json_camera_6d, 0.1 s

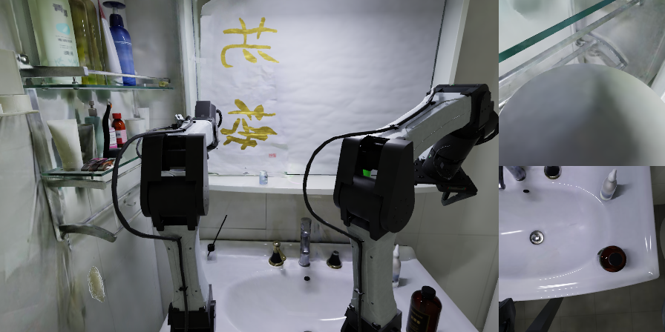R 390 74 615, 6 72 69, 99 4 -12, 98. L -216 -23 832, -60 24 77, 76 -14 63, 62. Camera 665, -1 -96 -28
{"right": {"position": [0.390, 0.074, 0.615], "rotation": [0.114, -0.688, 0.717, 0.992, 0.038, -0.121], "gripper": 0.098}, "left": {"position": [-0.216, -0.023, 0.832], "rotation": [-0.263, -0.960, 0.095, 0.759, -0.145, 0.635], "gripper": 0.062}}

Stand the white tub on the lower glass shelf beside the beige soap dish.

{"right": {"position": [0.390, 0.074, 0.615], "rotation": [0.113, -0.688, 0.717, 0.992, 0.037, -0.121], "gripper": 0.098}, "left": {"position": [-0.230, -0.086, 0.825], "rotation": [-0.240, -0.965, 0.102, 0.808, -0.140, 0.572], "gripper": 0.021}}
